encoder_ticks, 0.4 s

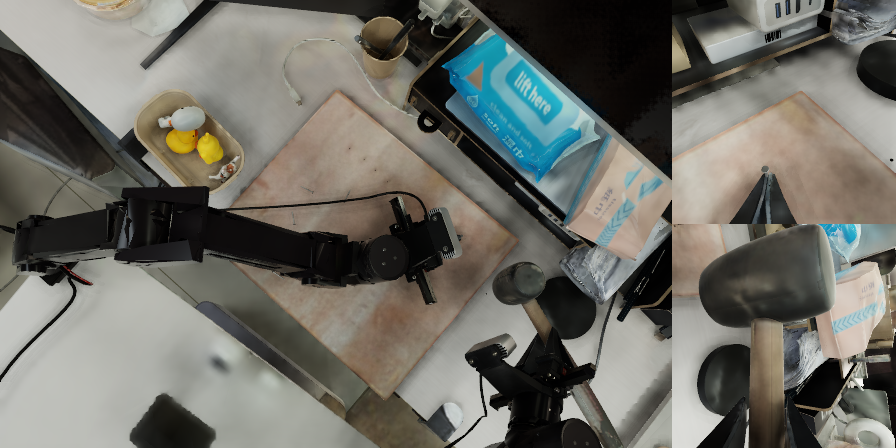R joints -21 70 37 0 -32 -89, 365 -344 147, 83 24 -50, 55 -21 81, 20. L joints -53 138 86 29 -20 -7, 419 -167 31, 77 -50 -40, -54 -84 -1, 1. Camera 180 -122 1022, 14 11 -98, 64 -77 0
1809,2845,2468,2049,1686,1039,20,1446,3622,3031,2373,1825,1970,1

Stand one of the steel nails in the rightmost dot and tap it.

1809,2845,2468,2049,1686,1039,0,1445,3634,3026,2387,1824,1969,0
